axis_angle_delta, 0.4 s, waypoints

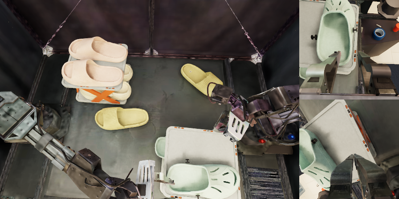R -56 -233 268, -10 40 -91, 83 -47 -29, 0. L -248 -87 251, -2 -72 -69, -100 -2 5, 32. Camera -218 -23 850, 40 2 -91, 4 -100 0

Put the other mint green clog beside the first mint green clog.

right position: 0.0 0.0 0.0; rotation: -0.85 0.07 -0.52 0.1
left position: -0.5 -0.3 -1.0; rotation: 0.36 -0.54 -0.76 4.0; gripper: 3.2
